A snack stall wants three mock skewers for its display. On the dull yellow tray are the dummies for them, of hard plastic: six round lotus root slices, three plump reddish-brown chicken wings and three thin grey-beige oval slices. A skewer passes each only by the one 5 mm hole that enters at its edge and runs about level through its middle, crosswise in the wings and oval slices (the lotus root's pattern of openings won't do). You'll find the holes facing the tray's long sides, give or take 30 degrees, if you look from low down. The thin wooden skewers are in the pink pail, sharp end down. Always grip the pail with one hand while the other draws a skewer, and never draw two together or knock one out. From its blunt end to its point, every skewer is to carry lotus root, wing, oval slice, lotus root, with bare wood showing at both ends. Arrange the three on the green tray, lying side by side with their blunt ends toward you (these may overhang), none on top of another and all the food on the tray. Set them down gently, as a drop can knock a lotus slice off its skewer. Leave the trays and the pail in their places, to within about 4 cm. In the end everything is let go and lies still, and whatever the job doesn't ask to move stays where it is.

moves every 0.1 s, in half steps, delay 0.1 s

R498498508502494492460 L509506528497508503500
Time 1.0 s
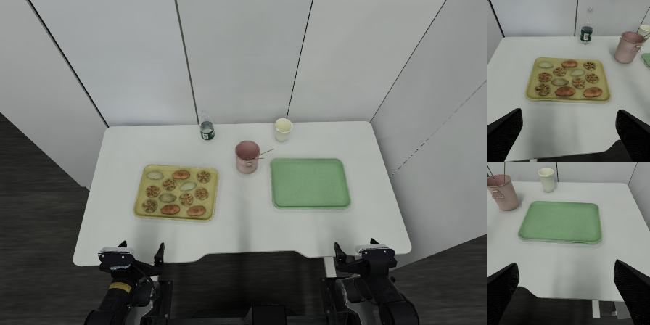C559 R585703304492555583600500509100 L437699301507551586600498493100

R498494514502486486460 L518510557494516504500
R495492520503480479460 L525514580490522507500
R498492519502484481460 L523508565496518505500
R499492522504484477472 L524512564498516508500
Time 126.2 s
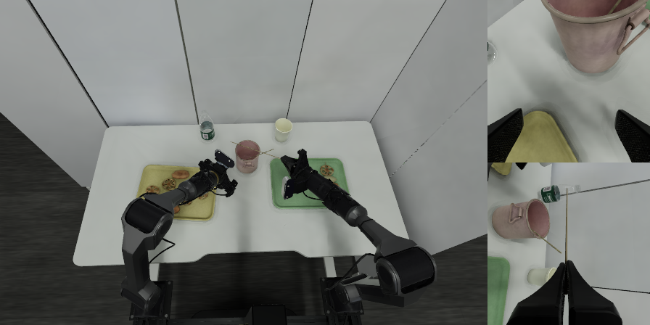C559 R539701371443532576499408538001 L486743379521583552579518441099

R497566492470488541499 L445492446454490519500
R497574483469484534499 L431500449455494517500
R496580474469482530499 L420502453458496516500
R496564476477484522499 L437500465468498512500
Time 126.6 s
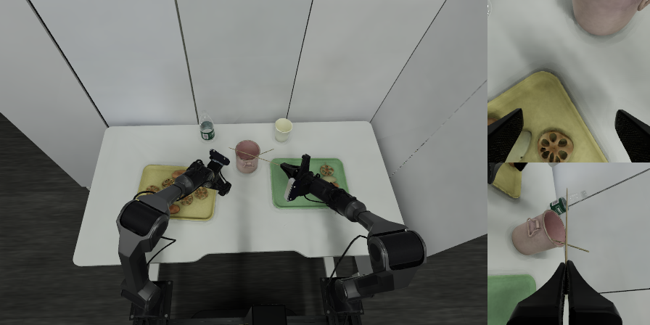C559 R539712369433532567514416553001 L476743371510595531581511442099

R496562470476484518499 L439500465471498511500
R497564463476480513499 L434500466470498508500
R497566459476480513499 L432500462470500508500
R496568452475478511499 L424502459468500507500
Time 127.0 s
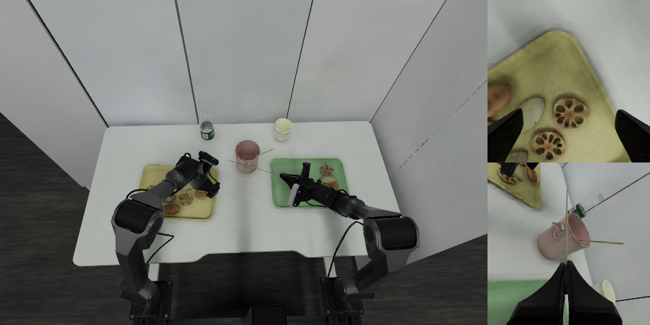C559 R539722364425534557515425565001 L465744366504599516582506444099

R495566447476476509499 L425504457468498507500
R497560448480476506499 L430502457471498506500
R497546459484480506499 L448502465476500504500
R498538462487484505499 L473500477486502502500
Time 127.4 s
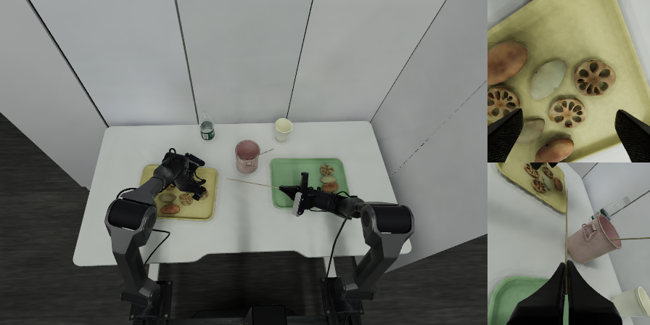C559 R540732357419538544509433574001 L452745361500600502584501446099

R500534462488484503499 L493498486491504500500
R499530464489486504499 L502498490494504499500
R498526466492486503499 L503498493496504500500
R496522470492488503499 L503500493496504500500
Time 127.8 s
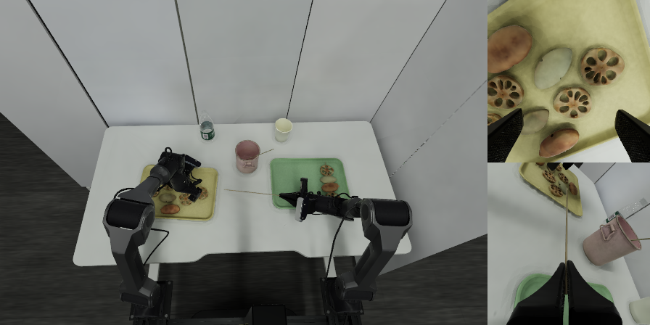C559 R540736353416539537505437577001 L451744360500600500584500446099

R498518475494490504499 L503500493496504500500
R497516477494490504499 L502500495
R497516477494490504499 L502500495
R497516479495492502499
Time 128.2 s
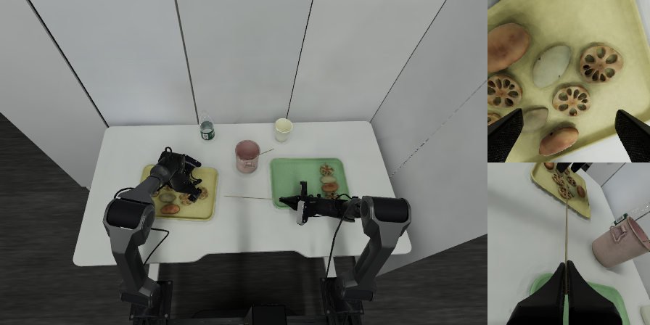C559 R540739350414540533502439579001 L451744359500600498584499445099

R498514481495492502499
R498510486497494503499
R497506488497496503499
R497504492
